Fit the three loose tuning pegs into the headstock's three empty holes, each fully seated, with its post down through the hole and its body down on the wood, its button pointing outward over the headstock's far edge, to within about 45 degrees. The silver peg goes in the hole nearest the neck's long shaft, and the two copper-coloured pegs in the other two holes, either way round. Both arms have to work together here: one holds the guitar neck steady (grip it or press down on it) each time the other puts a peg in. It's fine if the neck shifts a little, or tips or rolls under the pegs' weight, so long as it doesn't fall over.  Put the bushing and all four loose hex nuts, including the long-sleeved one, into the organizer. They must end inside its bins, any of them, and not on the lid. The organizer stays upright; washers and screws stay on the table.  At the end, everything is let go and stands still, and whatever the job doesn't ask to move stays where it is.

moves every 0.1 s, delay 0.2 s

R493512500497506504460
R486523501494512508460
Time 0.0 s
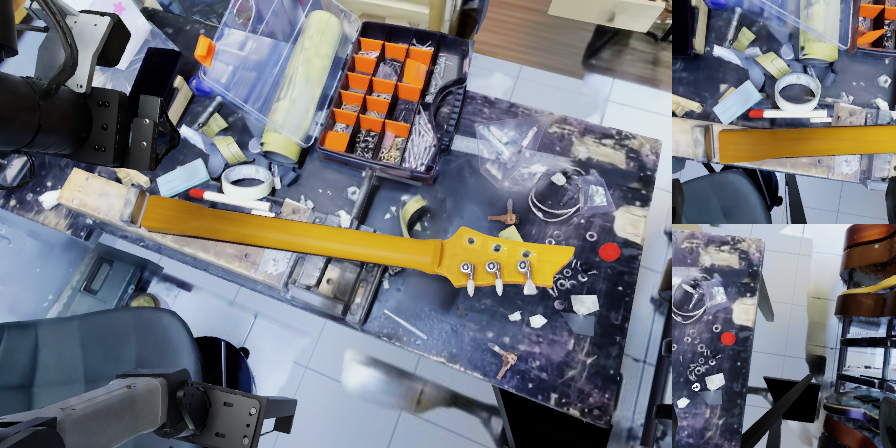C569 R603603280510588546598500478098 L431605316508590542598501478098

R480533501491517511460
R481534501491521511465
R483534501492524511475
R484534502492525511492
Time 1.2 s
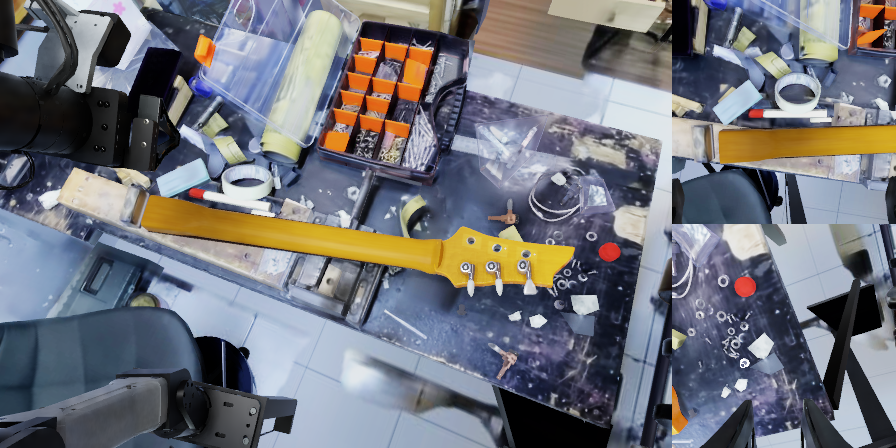C569 R585632279498598517574513435024 L431605316508590542598501478098

R476536503491524514500
R475536503490524514500
R475536503490524514500
R474536503490523514500
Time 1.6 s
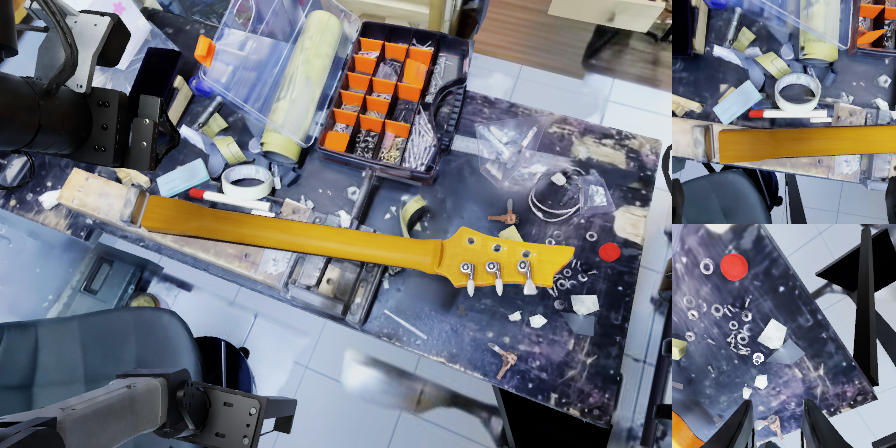C569 R578644280488599507554513417024 L431605316508590542598501478098

R474535502490523514500
R474535502490523514500
R475533502490522513500
R477529501491520512500
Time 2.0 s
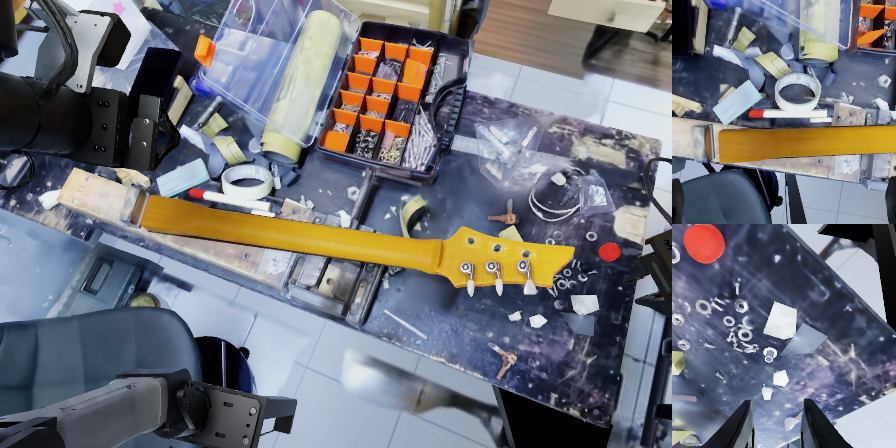C569 R571656281477597501533509406024 L431605316508590542598501478098

R480524501492517510500
R486515501495512508500
R488513500496508506500
R489513498496506504500
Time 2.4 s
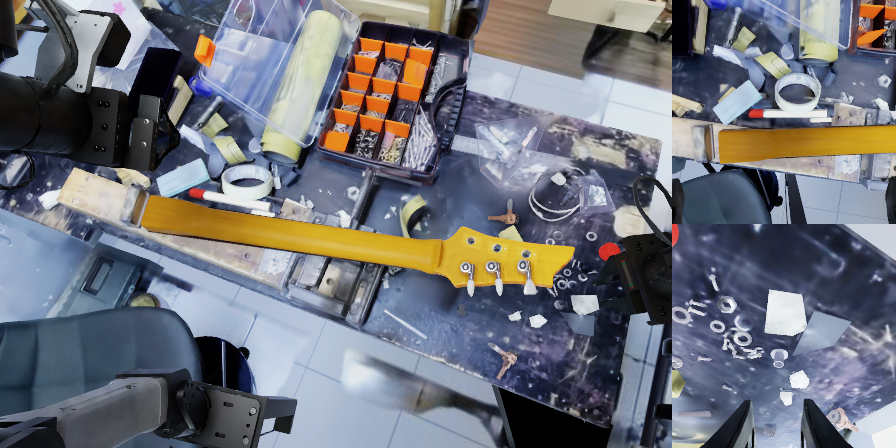C569 R565664282467594499515504401024 L431605316508590542598501478098

R490514496495505504500
R491514494495504503500
R492512494495503503500
R492511494495503503500
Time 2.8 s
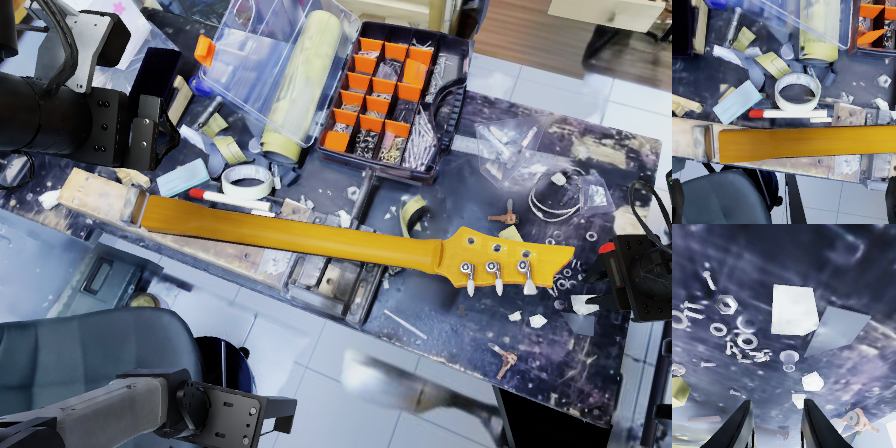C569 R563668283464593500510504401024 L431605316508590542598501478098

R492511494495503503500
R493511493495503503500
R494509493496502502500
R495506493496501502500
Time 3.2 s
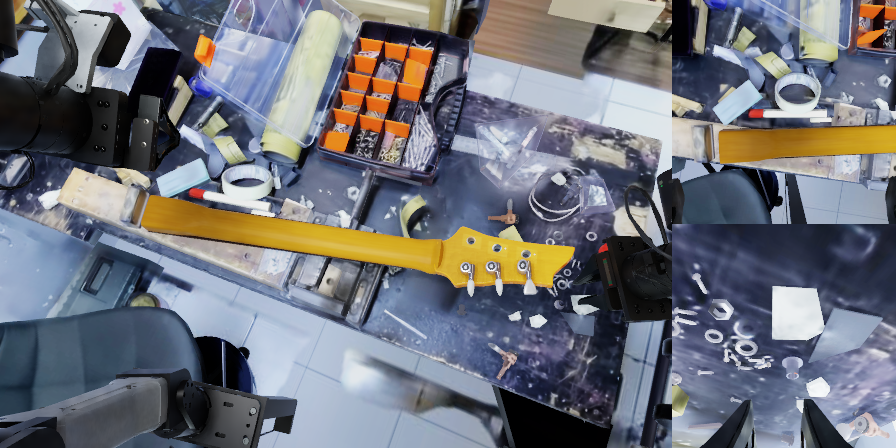C569 R561670283463593500507503400024 L431605316508590542598501478098

R496504493496501501500
R496504493496501501500
R496504492496500501500
R497504492496500501500
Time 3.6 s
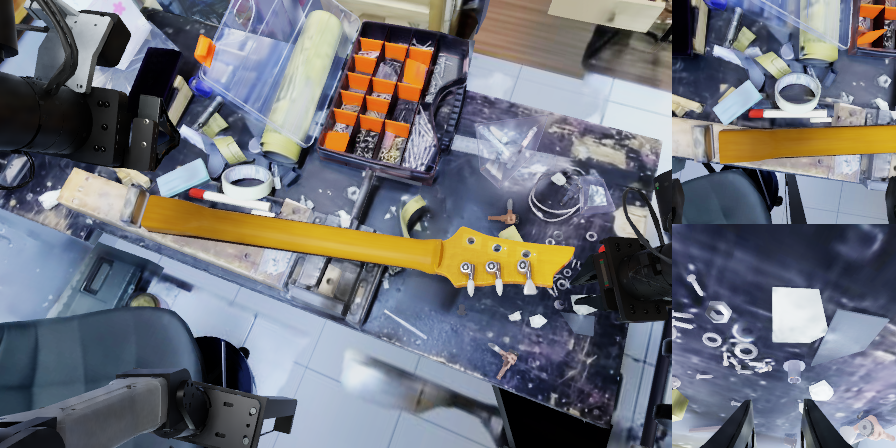C569 R561671283462593501506503400024 L431605316508590542598501478098

R498504492496500501500
R498502494496500501500
R499501495
R499500497
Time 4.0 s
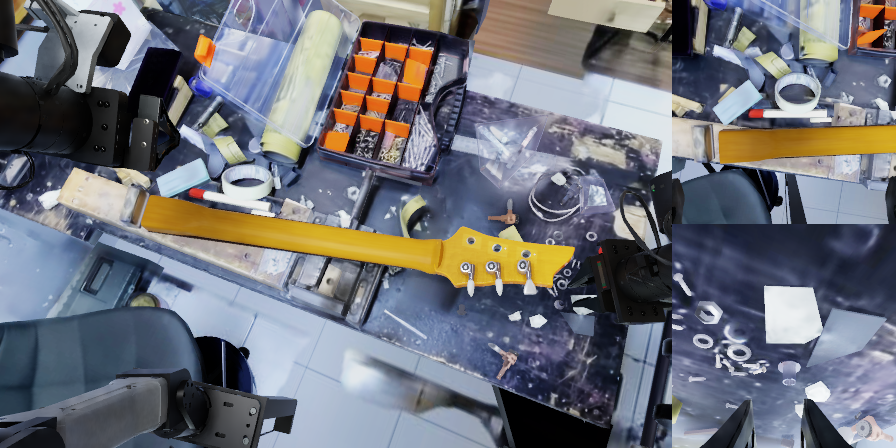C569 R560672283462592500506502400024 L431605316508590542598501478098

hold
hold
hold
hold
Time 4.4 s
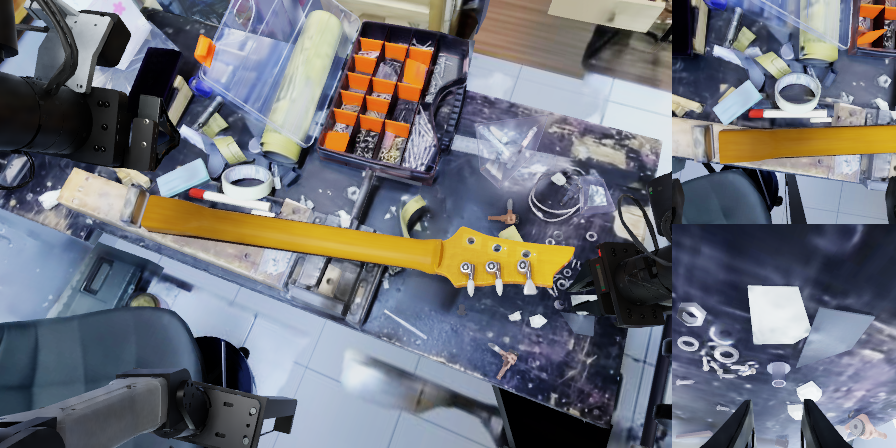C569 R560672281461592497506499400024 L431605316508590542598501478098

R500499502
R500499502
R500499502
R501499502
R500499502
R500499502
R500499502
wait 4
R500503499
R499506499
R498508498
R498509498
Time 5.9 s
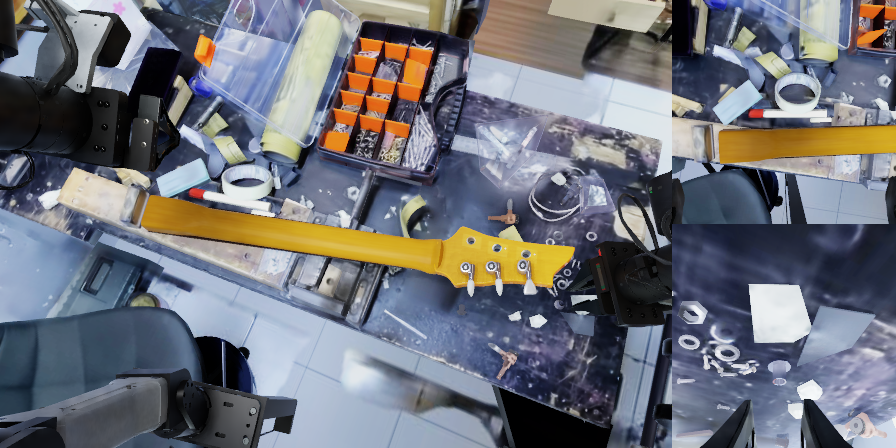C569 R560672281461592497506499400024 L431605316508590542598501478098

R498511496
R498512496
R497513495
R497513496
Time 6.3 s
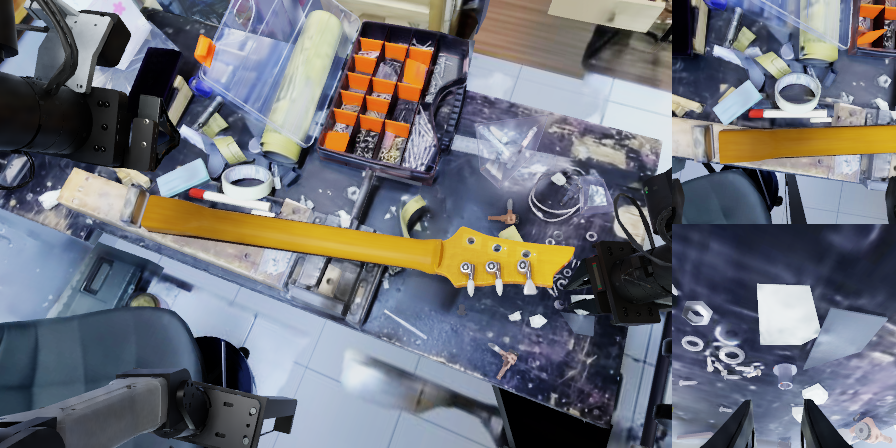C569 R559673282461592498507500400024 L431605316508590542598501478098

R497514496
R497514496
R498512496
R499508497
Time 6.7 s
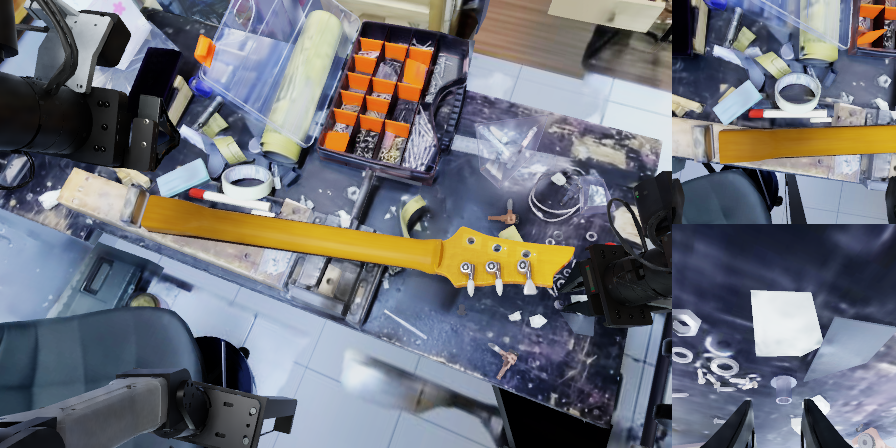C569 R558676282461592497507500400024 L431605316508590542598501478098

R499506497
R500505496
R500505495
R500505495
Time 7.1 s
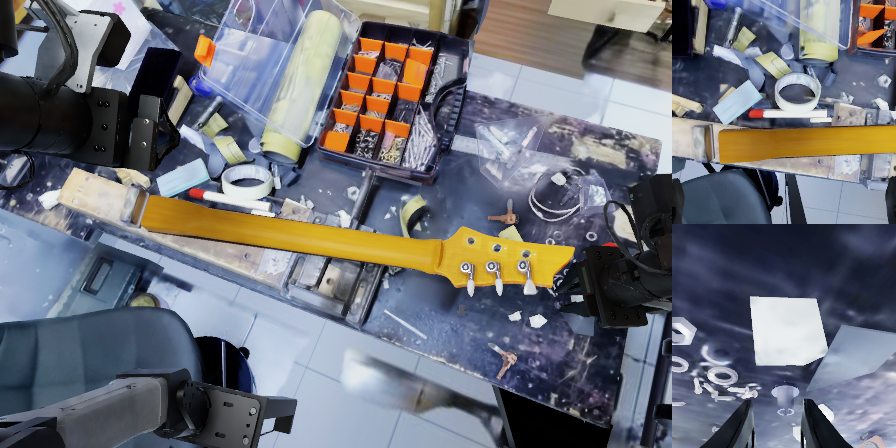C569 R558677282461592498507500400024 L431605316508590542598501478098

R500504496
R500502498
hold
R500501499500501500475
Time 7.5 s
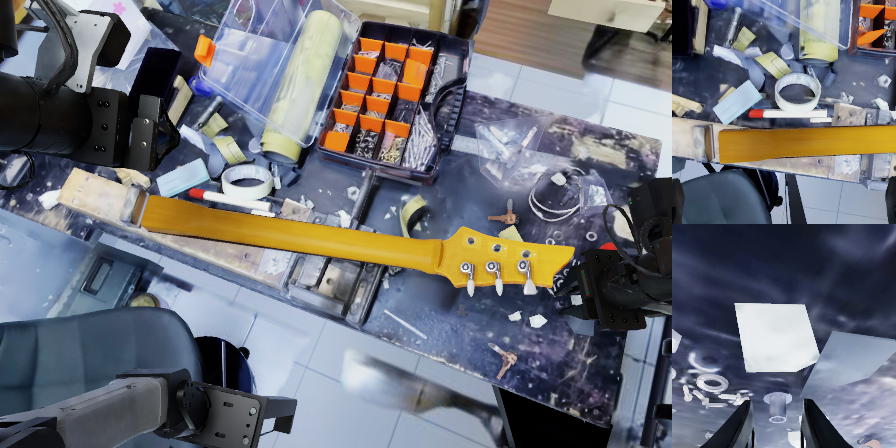C569 R558678281461592497506500400024 L431605316508590542598501478098

R500500500500500500475
R500500500500500500492
R500500500500500500493
R500500500501500500493
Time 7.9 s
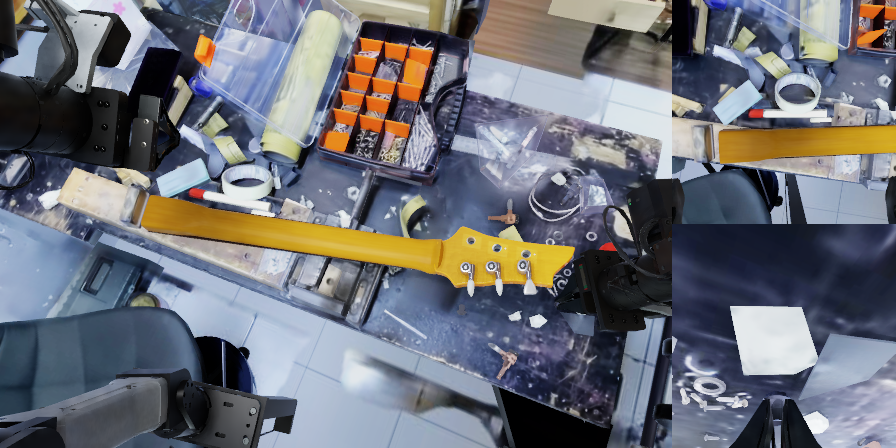C569 R557679281461592497506499400007 L431605316508590542598501478098

R500500500500500500493
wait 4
R507486501
R514471503
R515466517504495497493
R515465533510489494493
R510472541512484492493
R508481542512482490493
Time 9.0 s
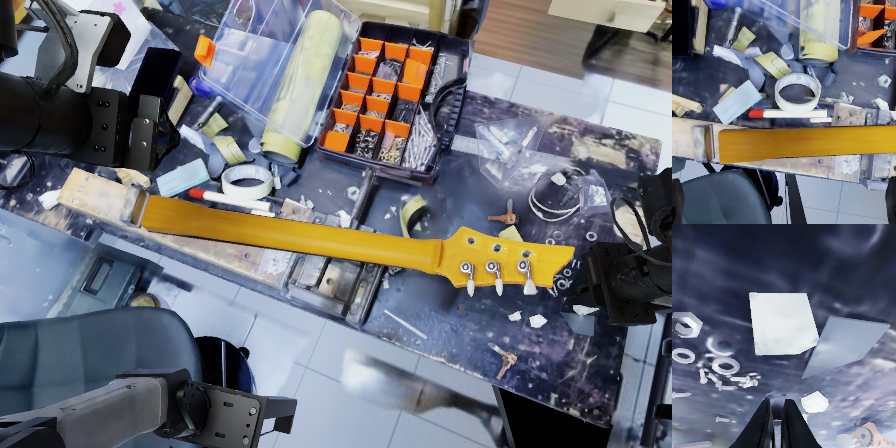C569 R559673284461592497507500400007 L431605316508590542598501478098

R507492529507485491493
R502494529507483490493
R499492533509482489493
R499491531509485491493
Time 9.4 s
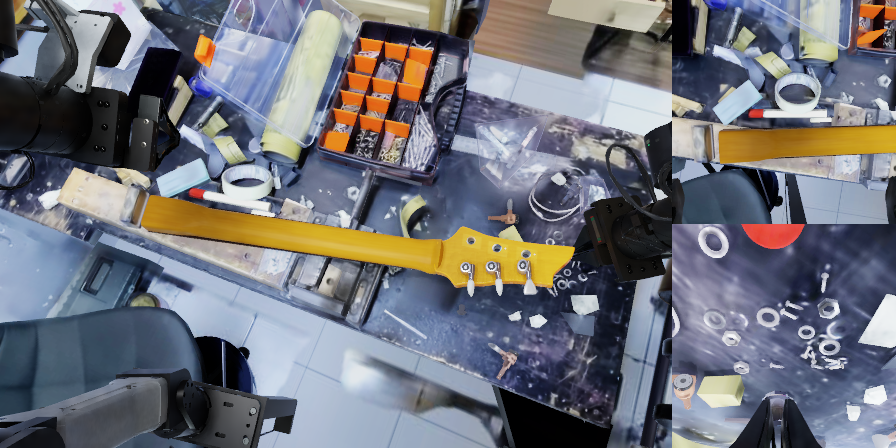C569 R561668296467594504519511402007 L431605316508590542598501478098

R496491533510484491493
R494491536511483490493
R495493531510486491493
R490493532511485491493
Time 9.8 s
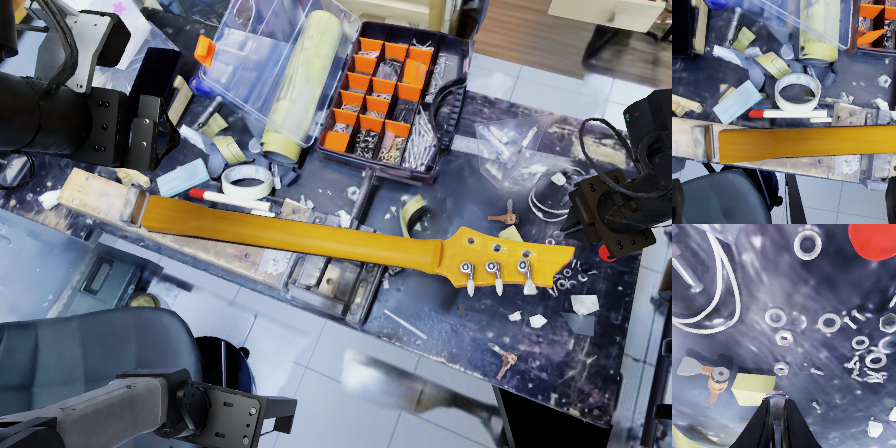C569 R559666305473596507535516408007 L431605316508590542598501478098

R488492534512484490493
R490492532510487491493
R484492534512486490493
R482492535513485490493
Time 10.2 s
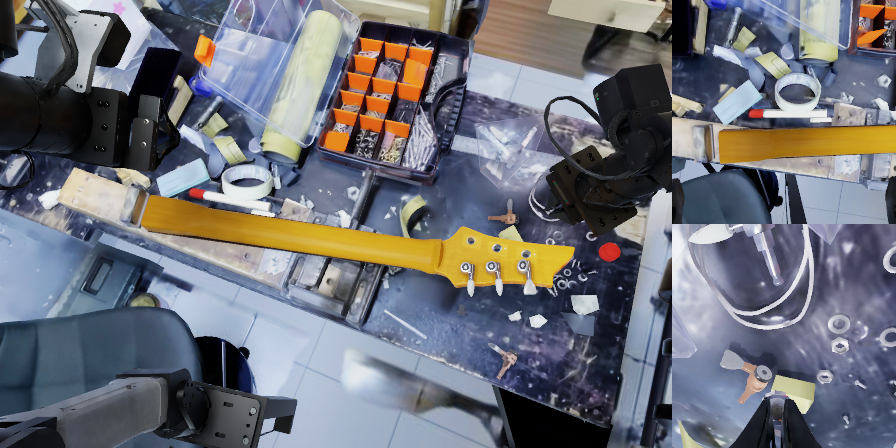C569 R554665313479597511550521416007 L431605316508590542598501478098

R484493532512486491493
R479493534513486491493
R477492534513486490493
R478492533513487491493
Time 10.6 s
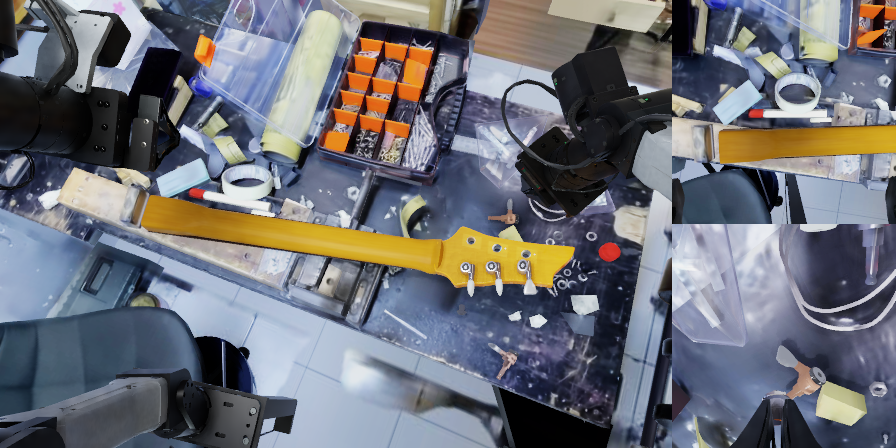C569 R548664320483597516561523424007 L431605316508590542598501478098

R473492533513486491493
R472493532513486491493
R472492532513487491493
R468493530514487491493
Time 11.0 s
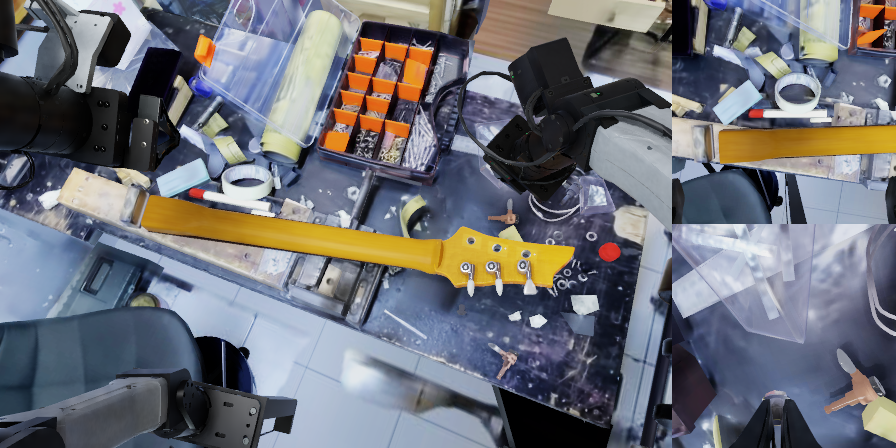C569 R538664327487597523573525437007 L431605316508590542598501478098

R466493529514487491493
R465492530514487491493
R463492530514487492493
R463493528514488492493
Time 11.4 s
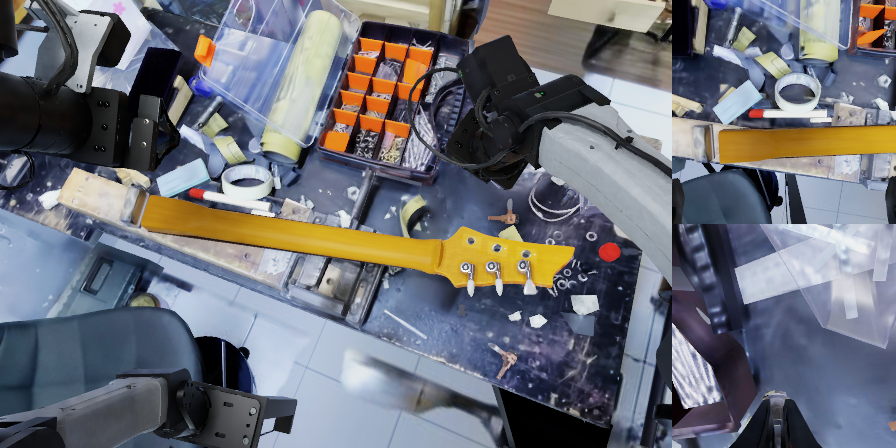C569 R526664333490595530583525450007 L431605316508590542598501478098

R470493524512490493493
R470493523512490493493
R469493523512491493493
R469494522511491493493
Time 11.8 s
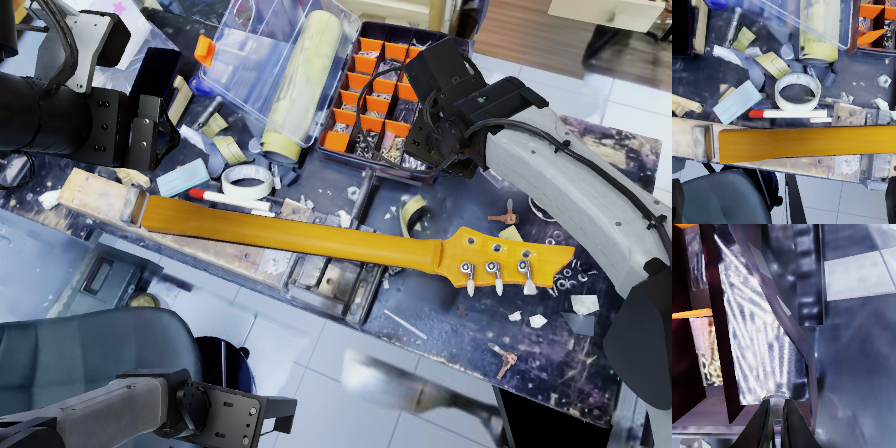C569 R514664338491593537590524463007 L431605316508590542598501478098

R469495518510491493493
R478501515508493493493
R485505514507495494493
R496511514505498495493
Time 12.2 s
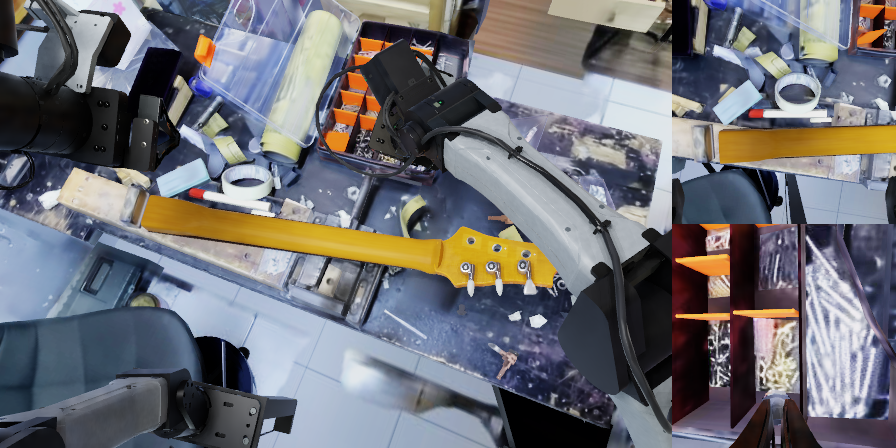C569 R502664342490590543594523474007 L431605316508590542598501478098

R502512515505499496493
R505510515505500497493
R503504515506500498493
R503505514505500499493
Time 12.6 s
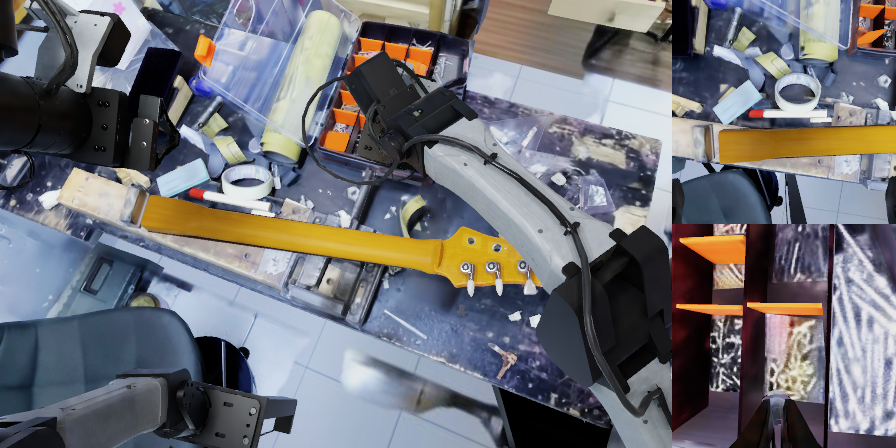C569 R499669343492590544595520477007 L431605316508590542598501478098

R502508513504500498493
R503511512504500498493
R502512512504500498493
R502509513505500499493
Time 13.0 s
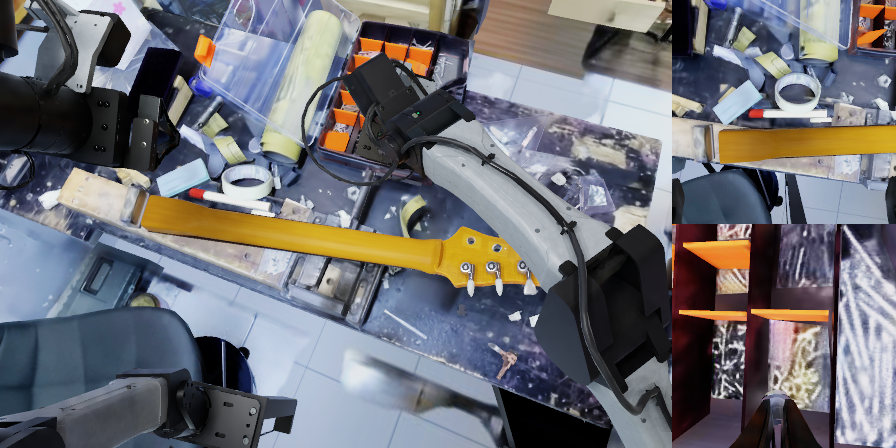C569 R499670344492589545595520477007 L431605316508590542598501478098

R502506514505500499493
R502505512504500499493
R502503511504500499493
R502500511504500499493
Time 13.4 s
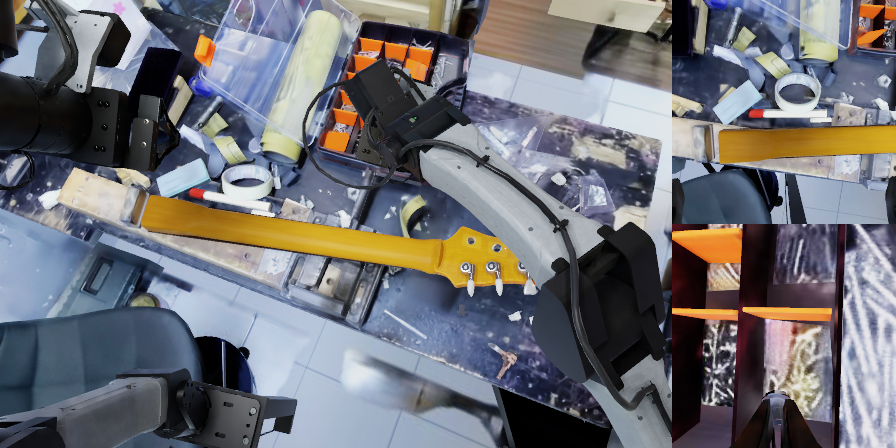C569 R499673344492589544595520477007 L431605316508590542598501478098

R502498512505500499493
R502498512505500499493
R502498511504500499493
R503497508503500499493
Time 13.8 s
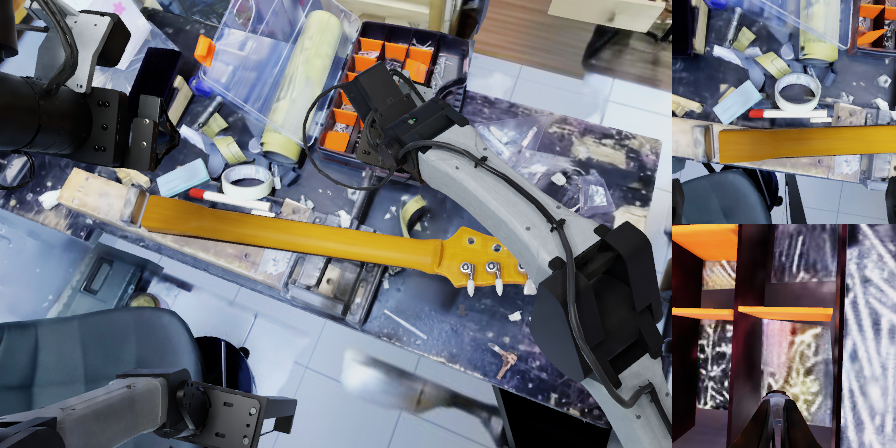C569 R499674345492589545596520478007 L431605316508590542598501478098

R502496506
R502495505
R502496503
R501498501
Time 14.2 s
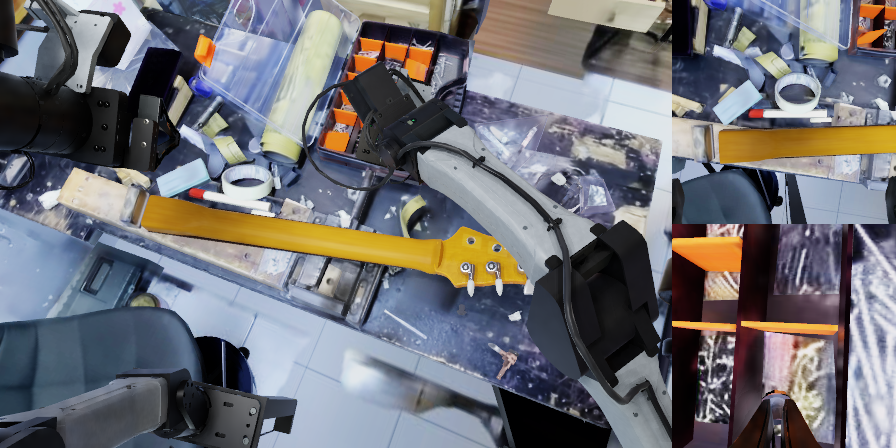C569 R499674346493588547596519479007 L431605316508590542598501478098

hold
R500501498
R500501498
R500501498
R500501498
R500501498
R500501498
R500501498
R500501498
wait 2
R500501499500500500514
R500501499500501501508
R499486494500500501506
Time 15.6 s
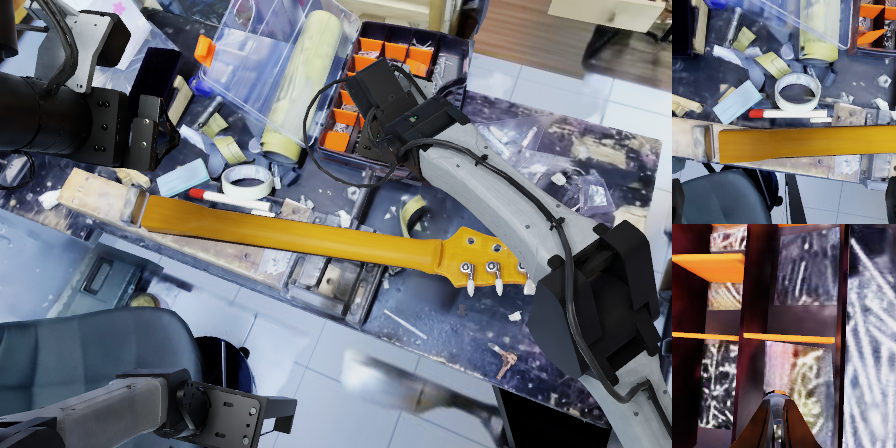C569 R499673347493588548596519479007 L431605316508590542598501478098

R497468491
R498452489
R500438487
R511441487500502503505
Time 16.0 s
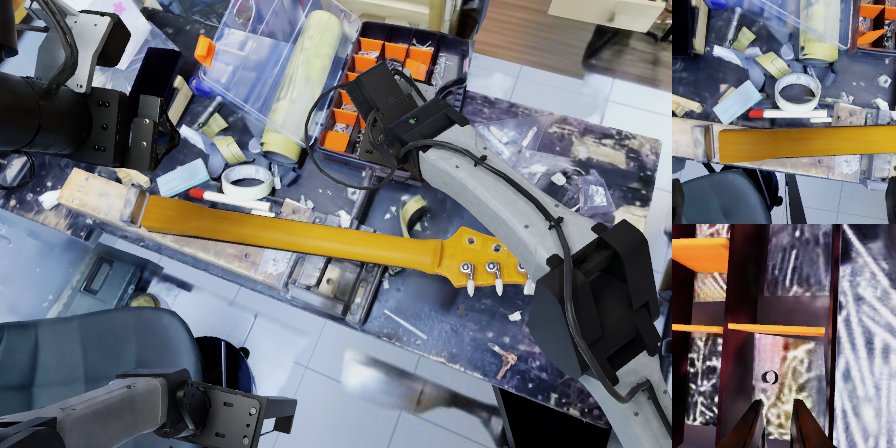C569 R500675346495589546596517478015 L431605316508590542598501478098

R518450489499504505505
R527464484495506505500
R535479479491507505500
R540487478489507505500
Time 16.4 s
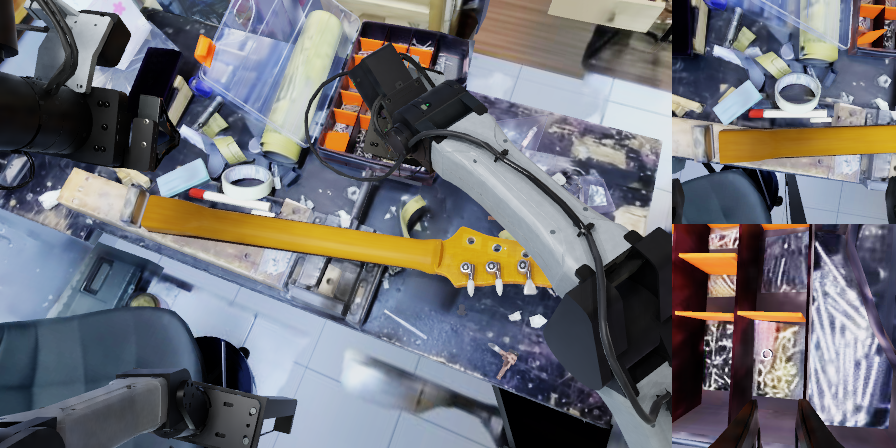C569 R503664342495590544596517477019 L431605316508590542598501478098

R539487476489507506500
R535484475490507507500
R533482474490506508500
R532483474491506508500
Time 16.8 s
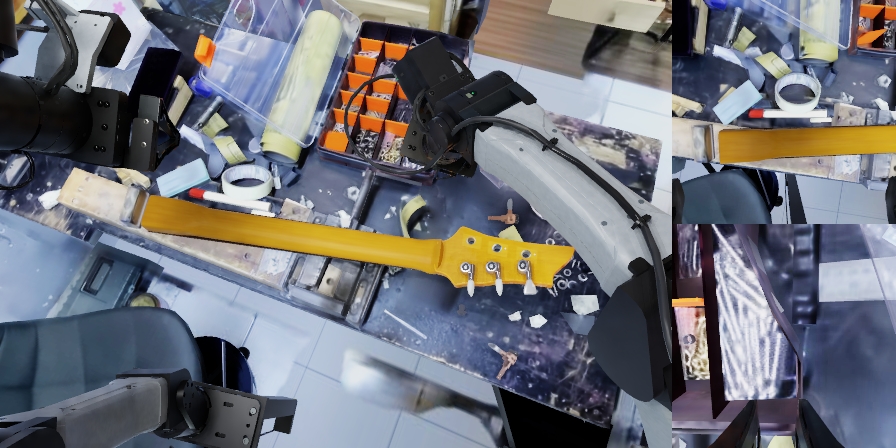C569 R517665335498595532594513468019 L431605316508590542598501478098

R533486473490506507500
R533488471490507507500
R531490470490506507500
R531491469490506507500
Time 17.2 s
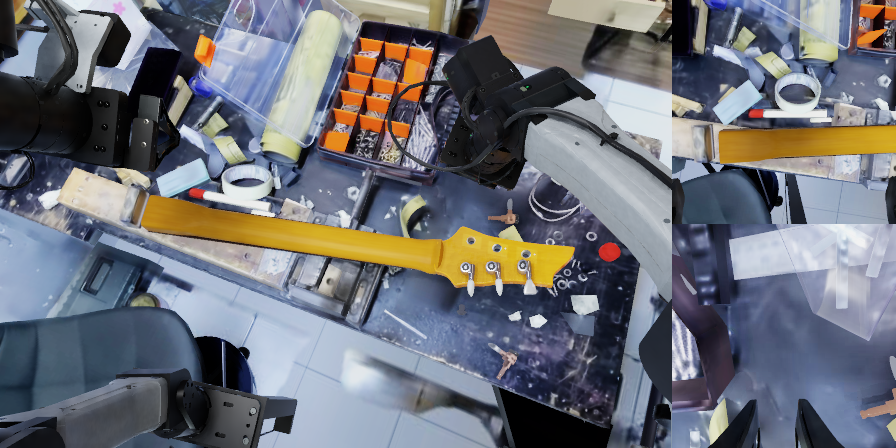C569 R529664328496598521591512460019 L431605316508590542598501478098

R531491470490506506500
R531491469490506506500
R530493468490505506500
R530494467490504506500
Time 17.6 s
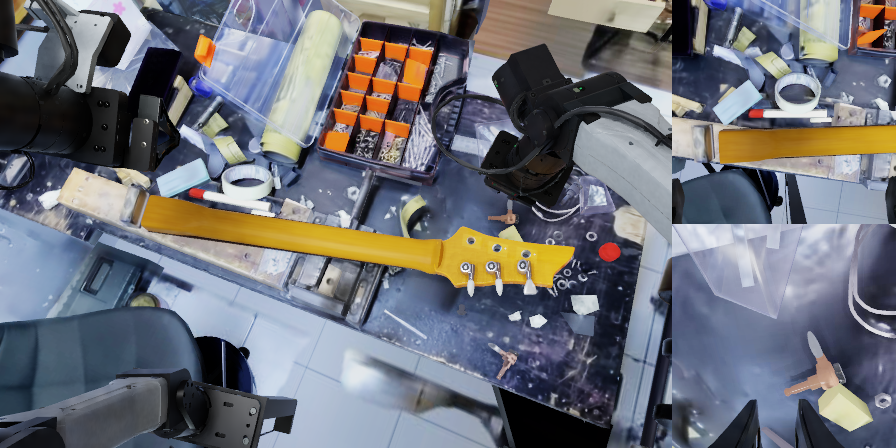C569 R541666319494599509587509451019 L431605316508590542598501478098

R529495466490504506500
R529496466490504506500
R528496465490503506500
R527497465490503506500
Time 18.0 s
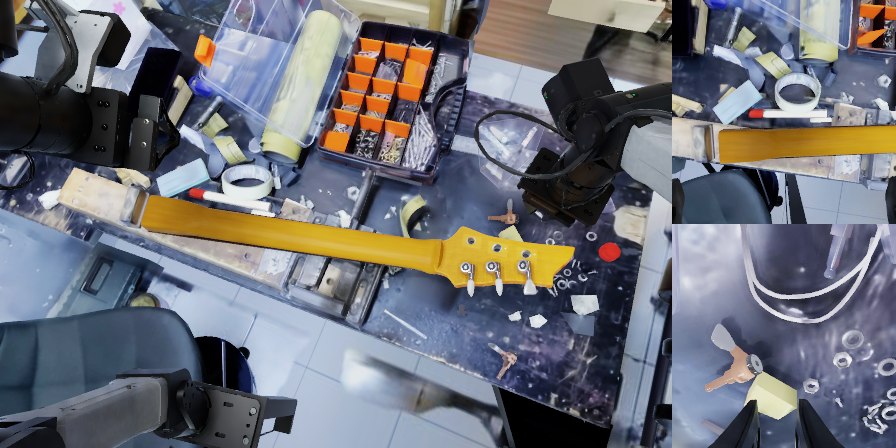C569 R551668312492600500583507444019 L431605316508590542598501478098

R525496467491503505500
R521496470492502505500
R516494474493501505500
R508492481496500504500
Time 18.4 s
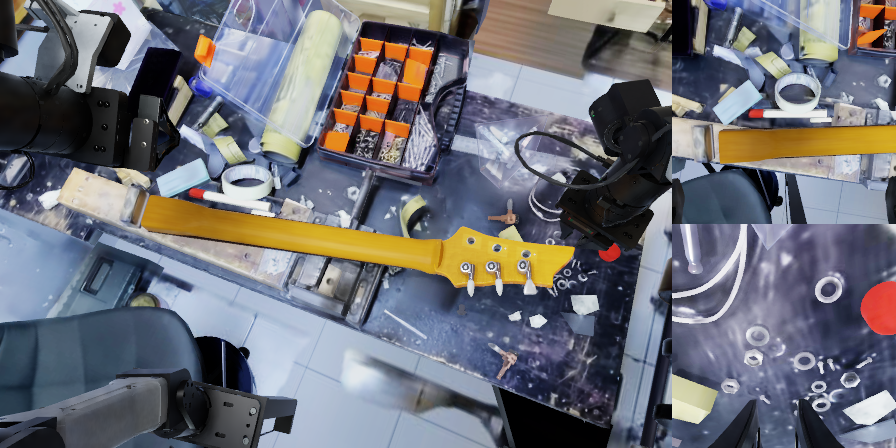C569 R563671301489599488579501438019 L431605316508590542598501478098

R503494484497500504500
R501496485498500504500
R502498486498500504500
R502497489499501503500
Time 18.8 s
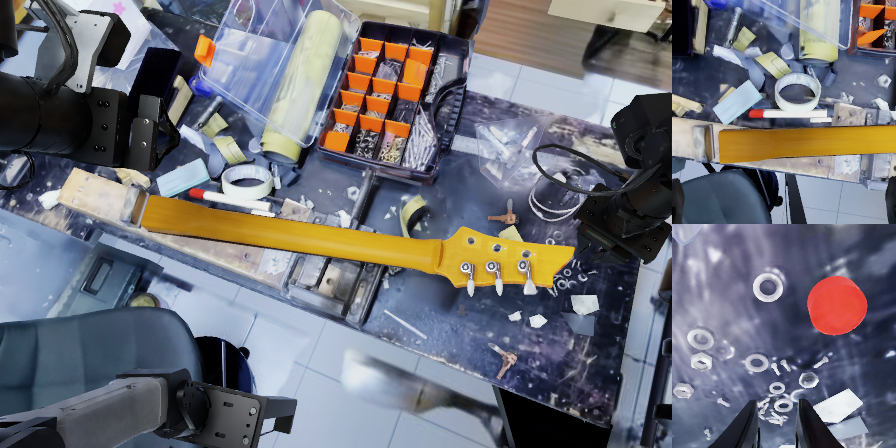C569 R568672297488598483578499437019 L431605316508590542598501478098

R501496493500500503500
R500496493500500503500
R501497493500500503500
R501498492500501503500
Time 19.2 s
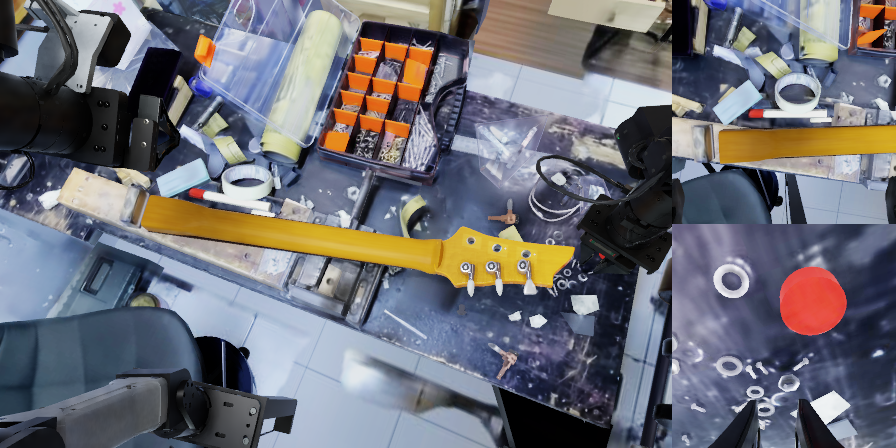C569 R569674294487597480577497436019 L431605316508590542598501478098

R500495494500501503500
R498493496501500503500
R497491498501500503500
R497491497501500503500
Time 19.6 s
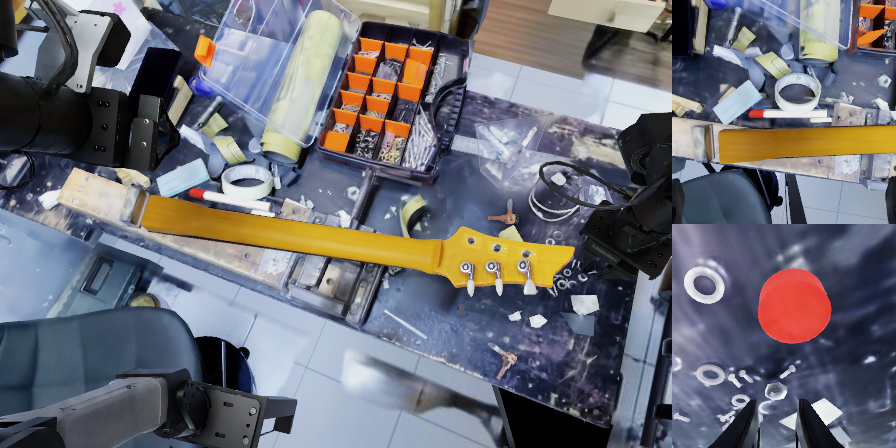C569 R570676292487597479577497436019 L431605316508590542598501478098

R497491497501500503500
R497491497501500503500
R498492497
R499494497
